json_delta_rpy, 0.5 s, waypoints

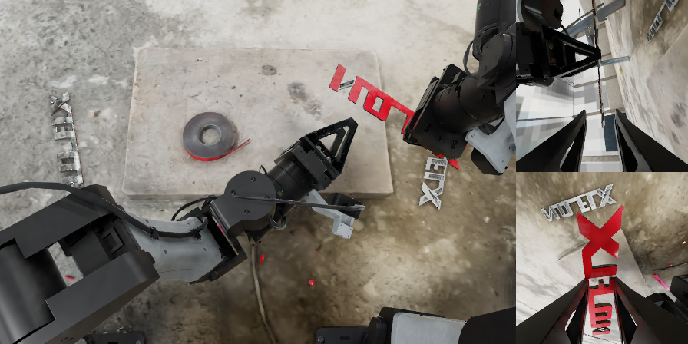R 288 -261 158, 25 8 -97, -84 52 -17, 36. L 281 -153 157, 67 -73 11, 27 11 -96, 40. Camera 2 2 700, 37 -6 -93, -2 -100 6

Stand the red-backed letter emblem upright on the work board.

{"right": {"position": {"x": -4.3, "y": -1.2, "z": 10.3}, "rotation": {"roll": 0.3, "pitch": -1.5, "yaw": -1.4}, "grip": 0.25}, "left": {"position": {"x": 3.0, "y": -2.4, "z": 0.9}, "rotation": {"roll": -0.6, "pitch": 0.0, "yaw": -0.3}}}
